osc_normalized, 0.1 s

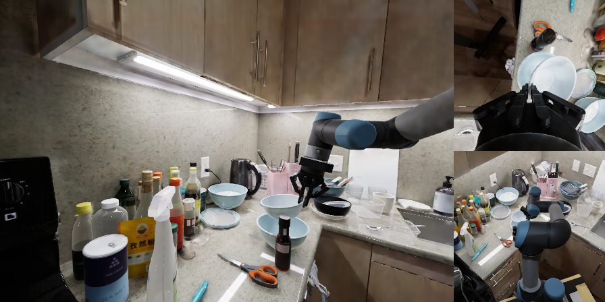R 581 -44 178, 14 12 -98, 76 62 19, 6. Camera 161 476 405, 88 -46 -10, -46 -89 3

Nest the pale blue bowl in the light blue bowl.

[-0.002, 0.004, -0.044, 0.000, 0.000, 0.000, 0.99]
